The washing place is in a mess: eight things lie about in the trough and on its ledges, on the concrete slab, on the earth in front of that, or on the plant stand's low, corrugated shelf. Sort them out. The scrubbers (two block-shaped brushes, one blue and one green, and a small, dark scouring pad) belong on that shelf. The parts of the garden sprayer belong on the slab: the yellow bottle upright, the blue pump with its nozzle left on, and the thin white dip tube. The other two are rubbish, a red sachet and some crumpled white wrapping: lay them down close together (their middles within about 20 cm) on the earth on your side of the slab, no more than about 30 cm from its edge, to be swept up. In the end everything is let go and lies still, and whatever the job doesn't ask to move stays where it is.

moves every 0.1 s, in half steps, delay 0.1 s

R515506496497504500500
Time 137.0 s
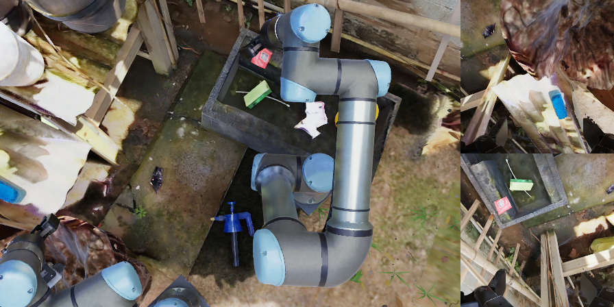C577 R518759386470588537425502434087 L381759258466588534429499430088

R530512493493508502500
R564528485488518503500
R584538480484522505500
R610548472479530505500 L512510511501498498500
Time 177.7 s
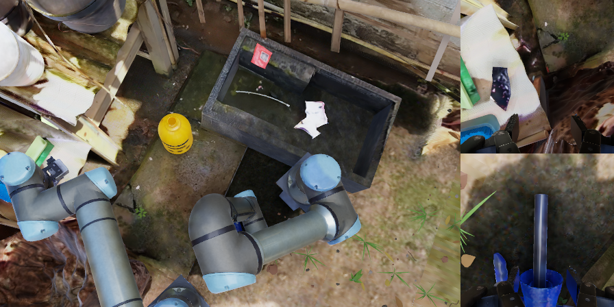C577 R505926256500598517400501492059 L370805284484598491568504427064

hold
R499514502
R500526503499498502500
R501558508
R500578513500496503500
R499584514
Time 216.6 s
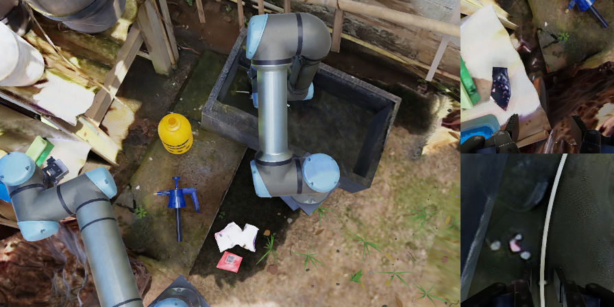C577 R525931416493600502487501401029 L370805284484598491568504427064

R499502502
R499504502
R499504502
R500500500
R500500500
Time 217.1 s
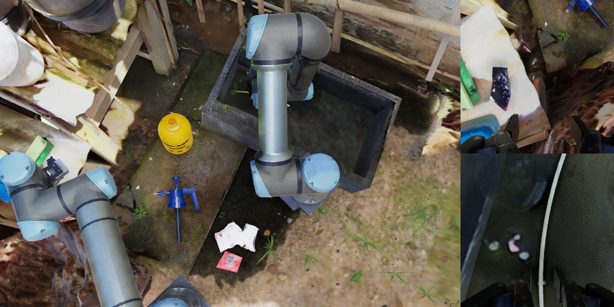C577 R525930416493600502487501401029 L370805284484598491568504427064

hold
hold
hold
hold
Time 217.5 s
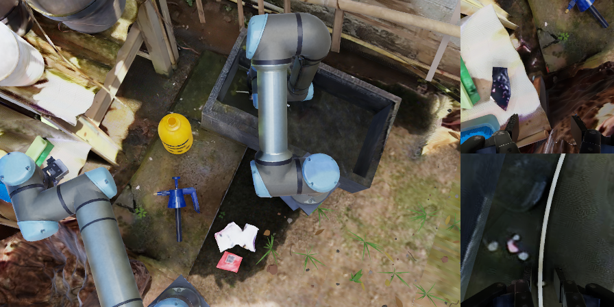C577 R525931416492600502487501401029 L370805284484598491568504427064

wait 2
R500498500500500500487
R500498500500500500487
R500500500500500500475
R500500500500500500487
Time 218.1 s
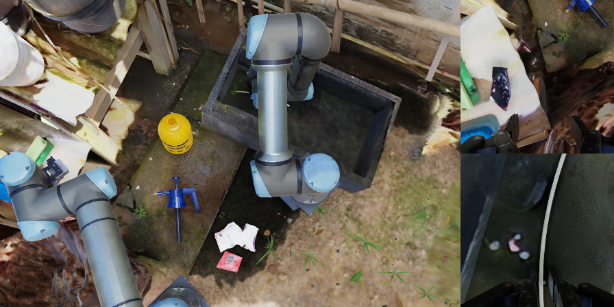C577 R525930416492600502487501401016 L370805284484598491568504427064

R500500500500500500484
R500500500500500500492
R500500500500500500492
R500500500500500500492
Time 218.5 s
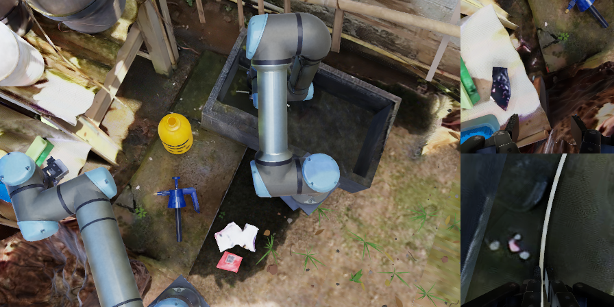C577 R525930416492600502487501401008 L370805284484598491568504427064

R500492500
R500482500
R501464498
R501452498
R500454500
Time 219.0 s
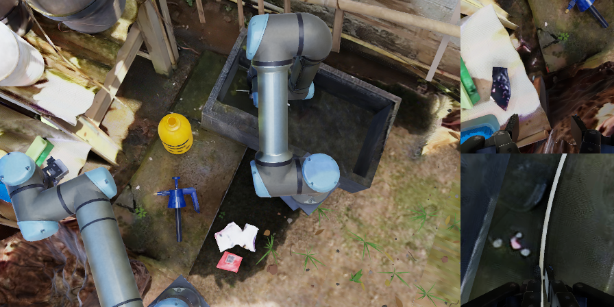C577 R525925416492600502487501401008 L370805284484598491568504427064

R500464500
R500482500
R501492498
R500502500
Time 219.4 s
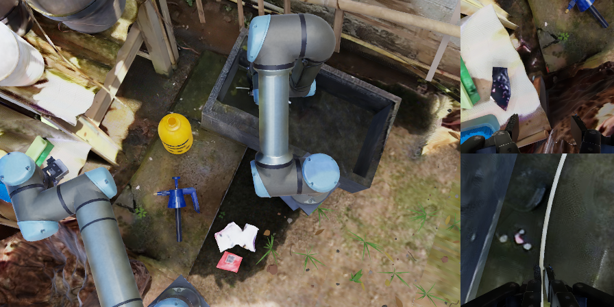C577 R525920416492600503487502401008 L370805284484598491568504427064

R500502500
R502484491498504499492
R504468481498506499492
R508432459498514496492
R511410446499518494492
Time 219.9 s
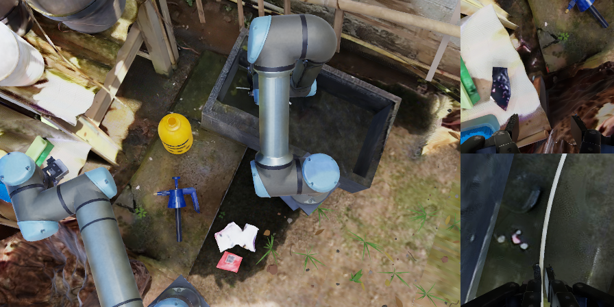C577 R525915413493600502484501401008 L370805284484598491568504427064

R502384427500524493492
R493378415500526493492
R468386402499530494492
R452398397499530494492
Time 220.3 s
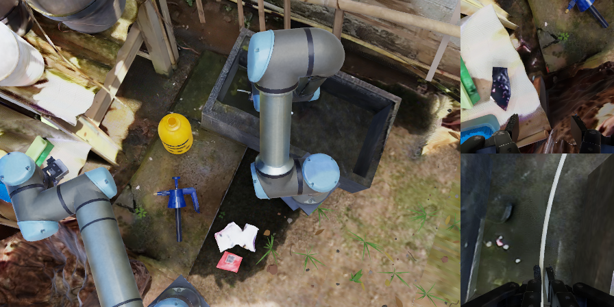C577 R524893398498600503467502405008 L370805284484598491568504427064

R428422389500532497492
R417436386500532497492
R406464385498534499492
R403478386497534500492
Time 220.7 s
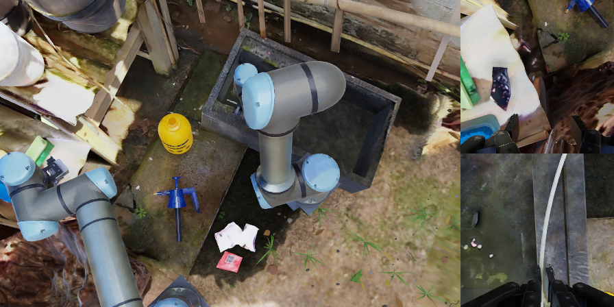C577 R509880377500600502449502414008 L370805284484598491568504427064

R401506385496540502492
R401522385495544504492
R410560396493552502492
R419584408492558504492
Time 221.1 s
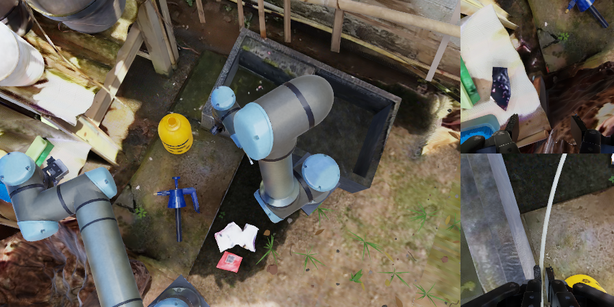C577 R491884357498600500427499431008 L370805284484598491568504427064

R438616429490564503492
R450628440489566502492
R464644458490560500492
R469648465491554498492
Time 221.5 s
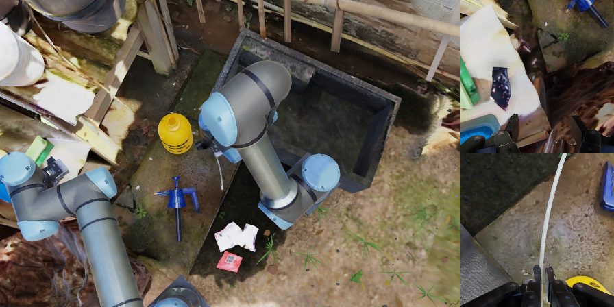C577 R481906345496600495406494466008 L370805284484598491568504427064

R483642480494536498492
R490628487494522498492
R498592496498508499492
R500564497
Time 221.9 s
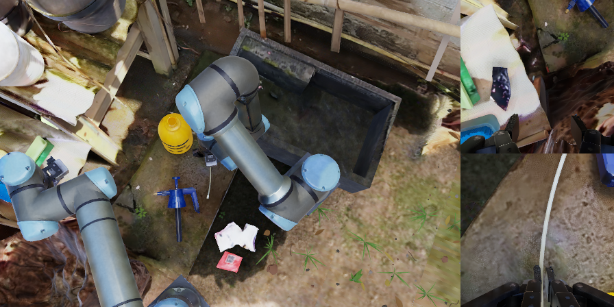C577 R478930343495600492402494484008 L370805284484598491568504427064

R501538498
R501530498
R501516498
R500508500
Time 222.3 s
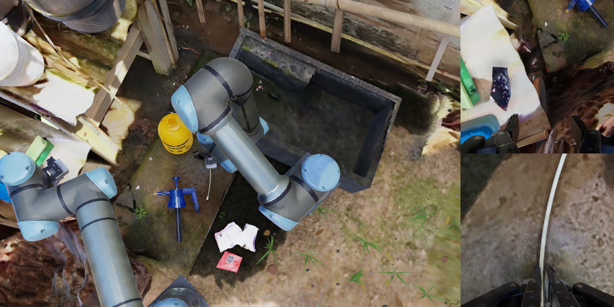C577 R479935342495600493401494484008 L370805284484598491568504427064

hold
hold
R503502500
R503502500
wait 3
R501502498498500499520
R501502498500500500520
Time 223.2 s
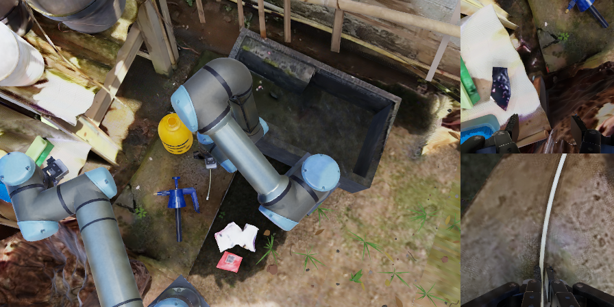C577 R479935342496600493401495484008 L370805284484598491568504427064

R500500500500500500520
R499500502500500500509
hold
hold
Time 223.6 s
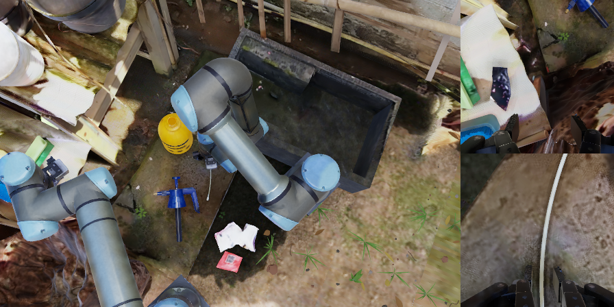C577 R479936342496600492401495484027 L370805284484598491568504427064

R498498503
R498498503
hold
hold
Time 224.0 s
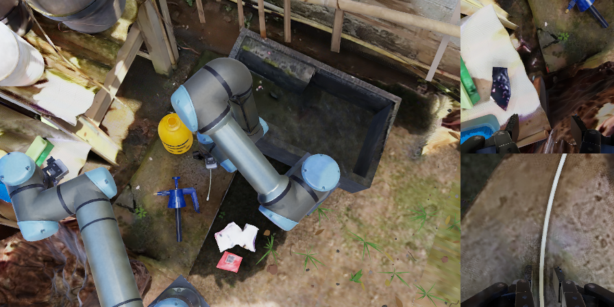C577 R479935343496600492401495484027 L370805284484598491568504427064

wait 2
R500484500
R500470500
R503438500
R506416499
R520392480502498501520
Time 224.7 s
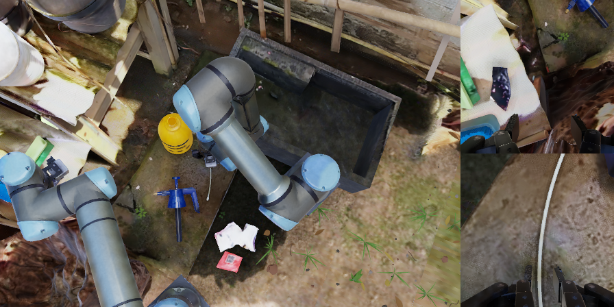C577 R479926343496600492401495484027 L370805284484598491568504427064

R533386459500498503520
R532394454502498501539
R522404464498502499526
R512432477498502499540
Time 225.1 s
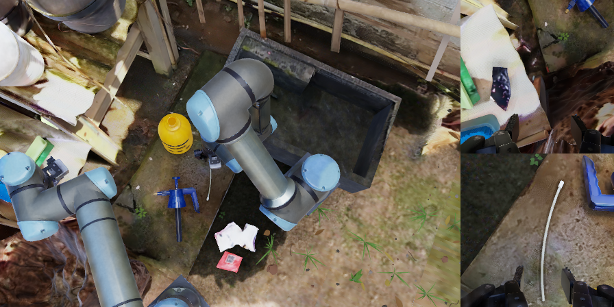C577 R483906336495600493402494483059 L370805284484598491568504427064

R510452483498502499528
R506482489500500500519
R504492495500500500510
hold
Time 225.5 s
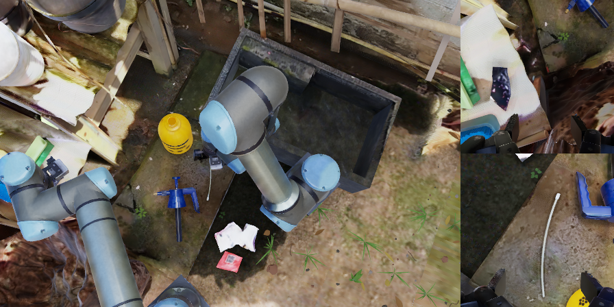C577 R485900335495600493401494484087 L370805284484598491568504427064

hold
R502502497
R502502497
hold
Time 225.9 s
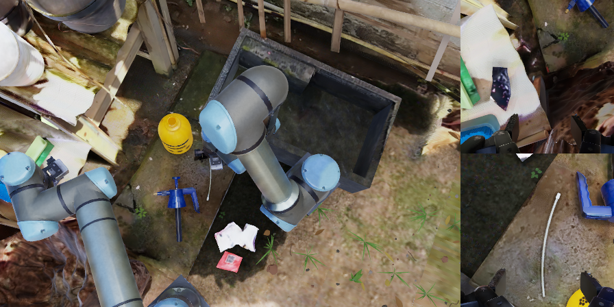C577 R485900335495600493402494484087 L370805284484598491568504427064

hold
hold
hold
hold
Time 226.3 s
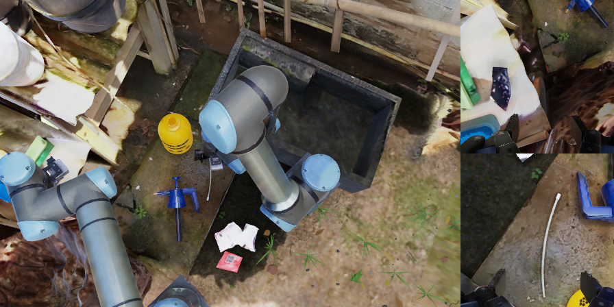C577 R485900334495600493402494484087 L370805284484598491568504427064

hold
hold
hold
hold
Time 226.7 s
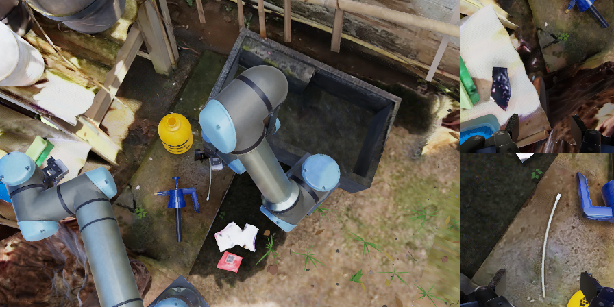C577 R485900334495600493401494484087 L370805284484598491568504427064

hold
hold
hold
hold
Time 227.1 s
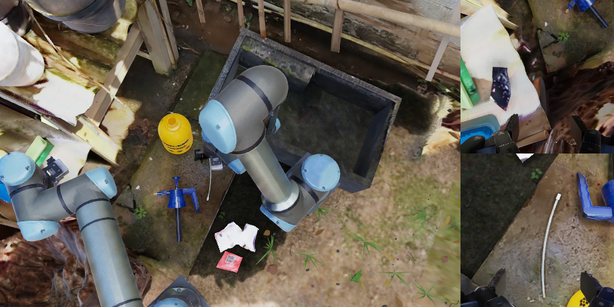C577 R485900334495600493401494484087 L370805284484598491568504427064

done
